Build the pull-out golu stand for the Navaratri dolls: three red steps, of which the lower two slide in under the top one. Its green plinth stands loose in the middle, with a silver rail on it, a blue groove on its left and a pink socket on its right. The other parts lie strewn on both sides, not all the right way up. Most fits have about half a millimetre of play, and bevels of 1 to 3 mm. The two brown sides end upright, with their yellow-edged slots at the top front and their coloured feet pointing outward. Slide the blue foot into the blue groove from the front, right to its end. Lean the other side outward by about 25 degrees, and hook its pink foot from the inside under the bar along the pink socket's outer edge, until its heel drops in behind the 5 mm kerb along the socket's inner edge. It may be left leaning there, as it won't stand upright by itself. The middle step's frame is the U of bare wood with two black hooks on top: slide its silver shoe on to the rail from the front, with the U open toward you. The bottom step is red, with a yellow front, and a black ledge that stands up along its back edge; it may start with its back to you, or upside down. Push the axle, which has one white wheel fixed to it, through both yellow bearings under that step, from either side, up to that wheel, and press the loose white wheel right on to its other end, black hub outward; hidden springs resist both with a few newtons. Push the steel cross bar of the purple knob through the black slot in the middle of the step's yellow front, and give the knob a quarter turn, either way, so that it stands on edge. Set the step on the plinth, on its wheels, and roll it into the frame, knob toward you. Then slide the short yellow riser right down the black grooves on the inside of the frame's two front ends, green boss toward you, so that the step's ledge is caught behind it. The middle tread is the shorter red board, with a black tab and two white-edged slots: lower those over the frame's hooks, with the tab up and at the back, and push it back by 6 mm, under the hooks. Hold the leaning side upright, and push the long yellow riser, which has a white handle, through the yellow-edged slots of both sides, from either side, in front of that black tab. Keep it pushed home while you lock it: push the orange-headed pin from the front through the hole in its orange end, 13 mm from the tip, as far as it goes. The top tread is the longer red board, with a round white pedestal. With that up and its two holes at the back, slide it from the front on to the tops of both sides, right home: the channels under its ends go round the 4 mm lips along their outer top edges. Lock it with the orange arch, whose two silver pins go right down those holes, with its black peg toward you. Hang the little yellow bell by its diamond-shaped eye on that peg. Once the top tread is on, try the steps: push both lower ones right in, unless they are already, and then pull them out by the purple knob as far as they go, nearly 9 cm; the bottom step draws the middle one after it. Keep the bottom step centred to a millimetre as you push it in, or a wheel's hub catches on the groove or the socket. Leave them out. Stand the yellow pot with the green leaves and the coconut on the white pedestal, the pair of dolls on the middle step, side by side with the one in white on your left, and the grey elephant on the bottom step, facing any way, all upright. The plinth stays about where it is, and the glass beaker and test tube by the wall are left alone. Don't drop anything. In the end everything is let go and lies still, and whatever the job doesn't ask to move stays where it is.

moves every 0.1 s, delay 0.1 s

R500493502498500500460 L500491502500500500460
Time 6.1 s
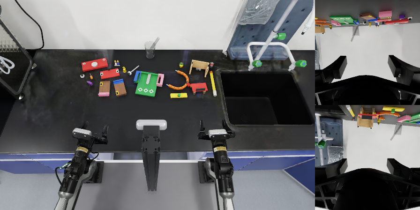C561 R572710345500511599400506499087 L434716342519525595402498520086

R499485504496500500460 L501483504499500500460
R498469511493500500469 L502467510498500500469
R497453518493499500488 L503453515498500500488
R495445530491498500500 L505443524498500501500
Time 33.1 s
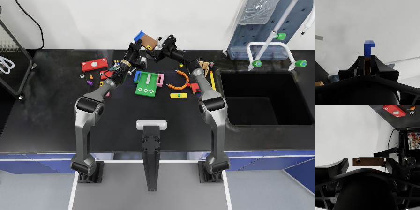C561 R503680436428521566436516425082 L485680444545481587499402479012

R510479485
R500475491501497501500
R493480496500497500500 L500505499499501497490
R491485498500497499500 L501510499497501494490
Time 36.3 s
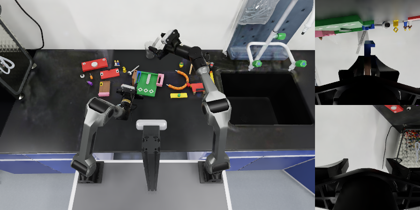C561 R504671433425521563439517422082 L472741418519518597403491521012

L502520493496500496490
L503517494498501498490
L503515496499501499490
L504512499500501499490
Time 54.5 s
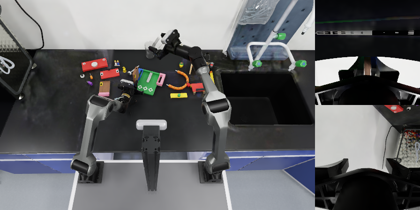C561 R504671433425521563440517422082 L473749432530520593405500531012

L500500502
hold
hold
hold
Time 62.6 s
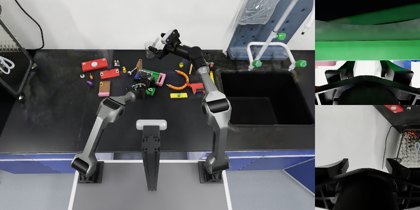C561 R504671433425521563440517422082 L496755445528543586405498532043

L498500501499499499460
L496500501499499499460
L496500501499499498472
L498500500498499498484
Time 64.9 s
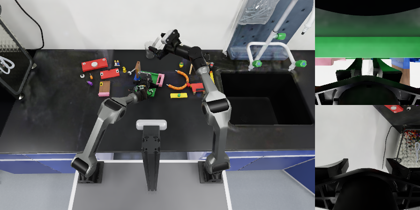C561 R504671433425521563440517422082 L493755442518544588402500521018

L500500497
L500500497
L500500498
L500500498
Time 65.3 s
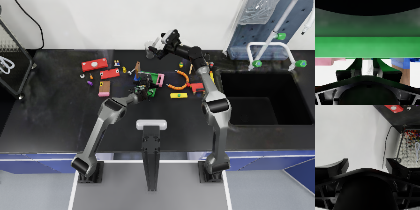C561 R504671433425521563440517422082 L493755442518544588402500520018

L500500498
L500500498
hold
hold
hold
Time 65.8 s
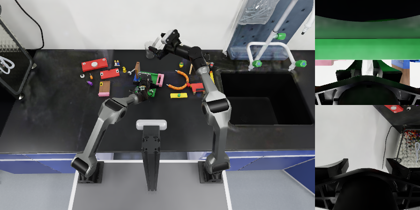C561 R504671433425521563440517422082 L493755442517543589402500519018

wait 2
L500500500
L498500500
L498501500500500500527
L499501500499500500528
L499500501500501501521
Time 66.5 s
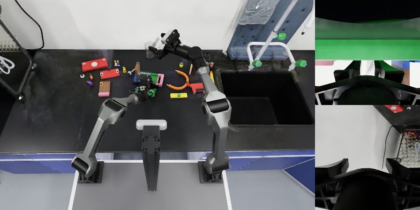C561 R504671433425521563440517422082 L493755441516543589402501518041

L499501502
L499501502
L499500502
L499501502
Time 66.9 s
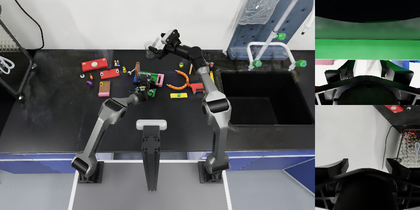C561 R504671433425521563440517422082 L493755441516543589402501518044

L500497496
L501493490501501501500
L500492487
L499491488
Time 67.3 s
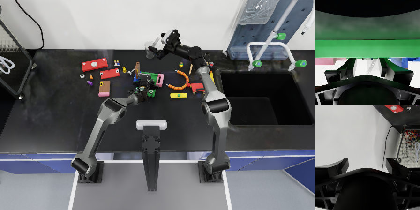C561 R504671433425521563440517422082 L492755439517544588402499519044

L501489490
L501488492503499499500
L502489496503499499500
L501490495
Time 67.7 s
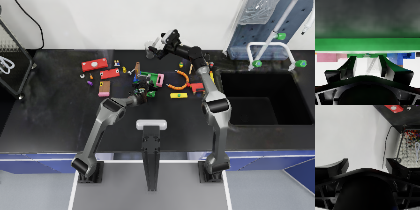C561 R504671433425521563440517422082 L492754436516544588402499519044

L500492494501500499500
L500493493
L501493495
L502494498
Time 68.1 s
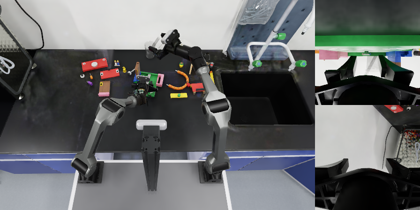C561 R504671433425521563440517422082 L491753434517545588402500519044

L502494499
L502494500
L502494500
L502494501
L502495501
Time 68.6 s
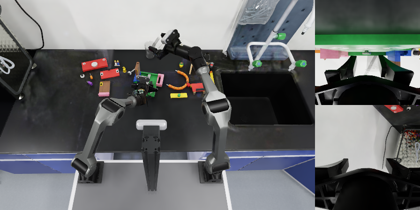C561 R504671433425521563440517422082 L491752434517544588402500519044

L501497500
L501498500
hold
hold
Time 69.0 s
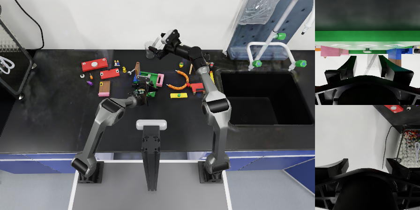C561 R504671433425521563440517422082 L492752434517543589402500519044

hold
hold
L494497498497500499540
L488495495495501499540
L482491487492502499527
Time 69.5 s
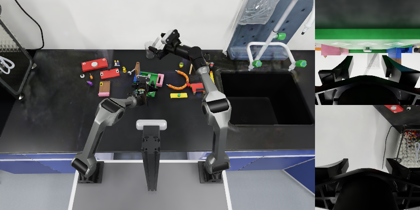C561 R504671433425521563440517422082 L492750433518544588402501519078

L477490480489503499508
L473493473487503499500
L472498467485503499500
L473503465484503500500
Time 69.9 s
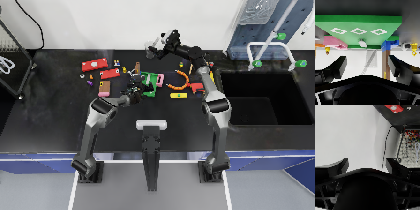C561 R504671433425521563440517422082 L484744425521553582403504522086

L474509463483503500500
L475513462482503500500
L474516460481503500500
L474519459480502501500
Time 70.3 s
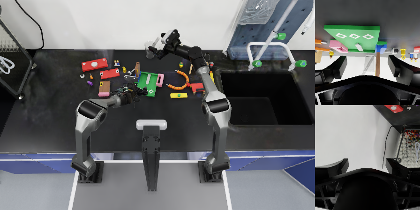C561 R504671433425521563440517422082 L476742413524564573404508525086

L474522458480502501500
L475523459480502501500
L473524459478501501500
L470524459476500501500
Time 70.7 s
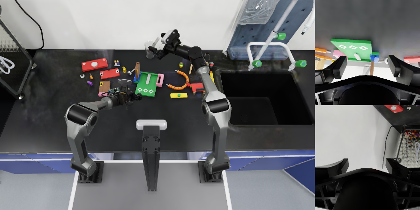C561 R504671433425521563440517422082 L469743402525575562404511526086

L474523465478500501500
L468519473477497502500
L462516480476496503500
L467514484479495502500
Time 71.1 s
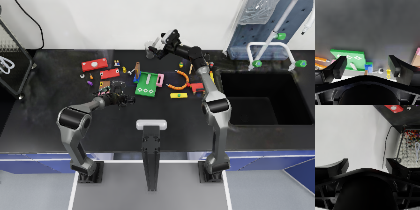C561 R504671433425521563440517422082 L459743395523585548404513523086

L466513493481494503500
L465513500482492504500
L460514504482491504500
L458518508483490505500
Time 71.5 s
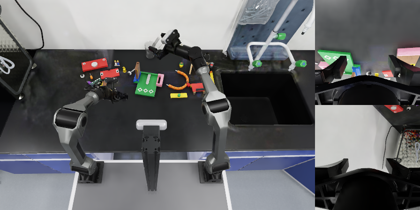C561 R504671433425521563440517422082 L447740399516590542402510515086

L460520510484490505500
L462519511486490504500
L474520503487493502500
L476521506489493502500
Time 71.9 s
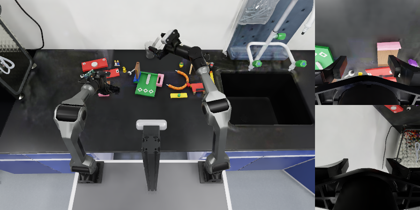C561 R504671433425521563440517422082 L435739406507592538400505506086

L476522509491493502500
L476522512492493502500
L483521504491495501500
L486523502491495500500
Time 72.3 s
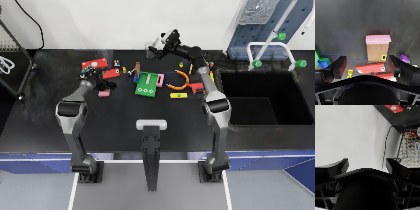C561 R504671433425521563440517422082 L429740413502592539400502501086

L488525501491496500500
L488526501491496500500
L490525500491496500500
L490523497491496499500
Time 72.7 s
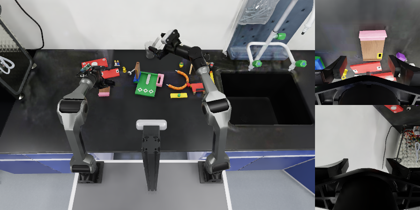C561 R504671433425521563440517422082 L427742417500592539400500499086

L493521494492497499500
L494521493492497499500
L495521494492497499500
L495522496492497499500
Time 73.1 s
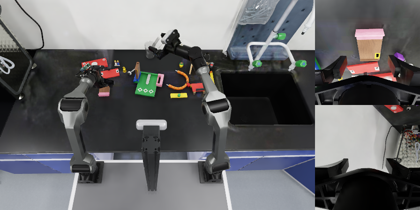C561 R504671433425521563440517422082 L425744419499592539400499498086

L495522497493497499500
L495521494492497498500
L495519492492497498500
L496517491493498498500
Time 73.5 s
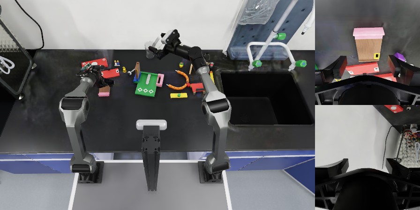C561 R504671433425521563440517422082 L424745421498592539400499497086

L497517490493498498500
L498517490493498498500
L498517490493498498500
L499515491493498498500
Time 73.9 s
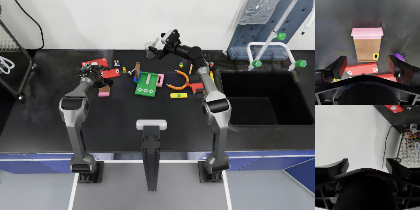C561 R504671433425521563440517422082 L424747420498593537400499497086

L500510492495499499500
L501505495497499499500
hold
hold
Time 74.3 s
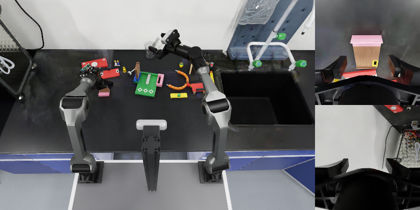C561 R504671433425521563440517422082 L423749418499594533400500495086

hold
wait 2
L500505502
L501510504501500500500
L501517504
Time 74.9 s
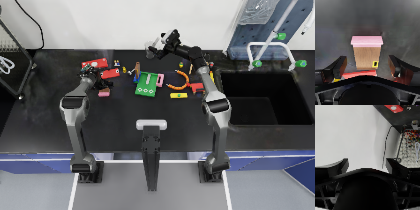C561 R504671433425521563440517422082 L424750418499595532400500495086

L500520505
L500519504
L500517503
L500513502
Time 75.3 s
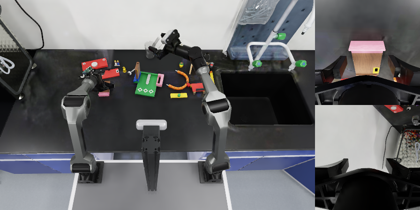C561 R504671433425521563440517422082 L424756419499594533400500495086

L499510502
L499507502
L500504502
L500501502500500500500
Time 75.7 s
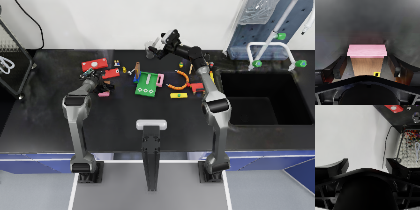C561 R504671433425521563440517422082 L424759419499594533400500495086

L500498502
L500498502500500500460
L500499501500500500460
L500499501500500500460
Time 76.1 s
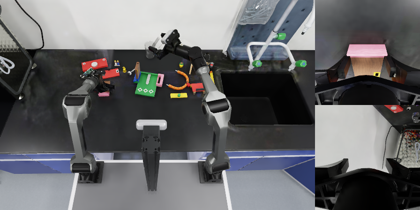C561 R504671433425521563440517422082 L424759420499595533400500495063

L500499501500500500460
L500499501500500500460
L500499500500500500460
L500491501
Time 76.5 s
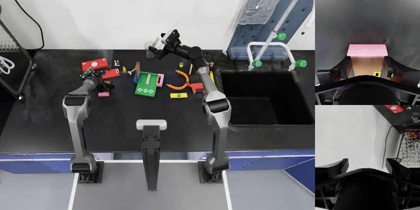C561 R504671433425521563440517422082 L424759420499595532400500495064

L501482501502500500490
L500478501501500500490
L499475501
L499479501
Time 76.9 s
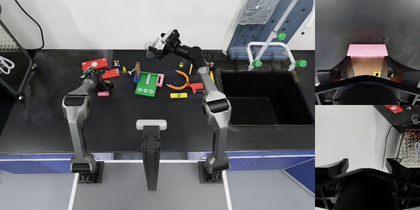C561 R504671433425521563440517422082 L424755419499595531400500495064

L500485501
L500490502
L500492502
L500492502
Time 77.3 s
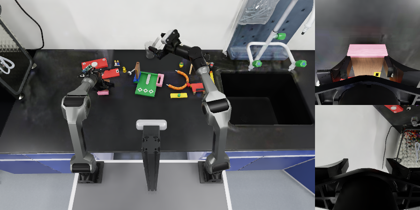C561 R504671433425521563440517422082 L424753419499595531400500495064

L500493502
L500495502
L500498501
hold
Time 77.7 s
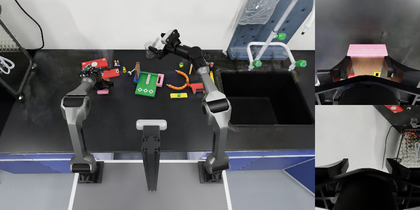C561 R504671433425521563440517422082 L424752420499595533400500495064

hold
hold
R502499498497501502460 L501495505503503502490
R505499496495501503460 L503491511506505504490
R510498495490503506461 L502483518510508508490
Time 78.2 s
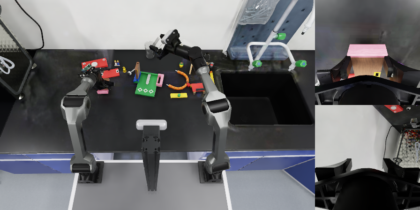C561 R504671433425521563439515422057 L424751420499594533400500495064

R515498493486504509481 L500476524513511510490
R523499494482506510493 L502469528516514512490
R527500495480507511500 L504465530517515514490
R531501496479508511500 L506462531518516514490
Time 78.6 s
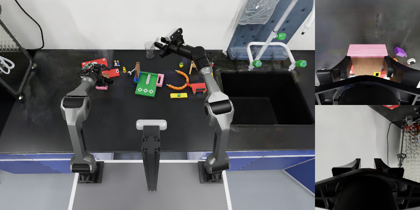C561 R509669431426523564434495425028 L423744427494589546401490506064

R533503497479510510500 L507460531519516515490
R535504498480511510500 L509457530520517515490
R537505498480512510500 L511455530520517515490
R536507499480512510500 L514453529520517514490
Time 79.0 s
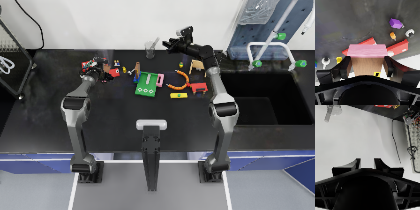C561 R519668430431529566428472437028 L424734434490579561405475518064

R537508499480513510500 L516452528520517514490
R535508499481514510500 L518451527521518514490
R534509500481514510500 L520449527521518515490
R532508500482514511500 L523448525521518515490
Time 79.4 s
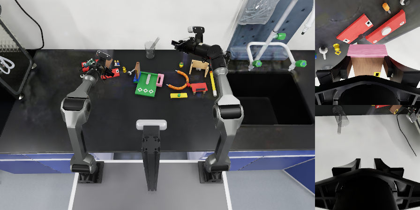C561 R530668429437535569424453455028 L426723441491567574413459527064

R531509500482514512500 L525447524521518514490
R529509499483514512500 L528446522522518514490
R527509499483514513500 L529446520522518514490
R525509499483514513500 L532446517522519513490
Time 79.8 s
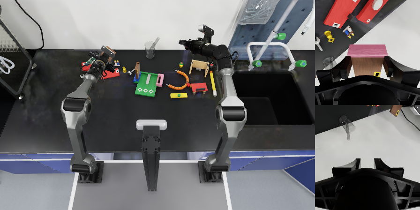C561 R538668428442540571427436477028 L431712447495553585426441532064

R523509499484514514500 L535446516522519512490
R520510499484513514500 L537450514521519512490
R518510499484513515500 L538453513520519513490
R516510499484513515500 L540456510520520513490
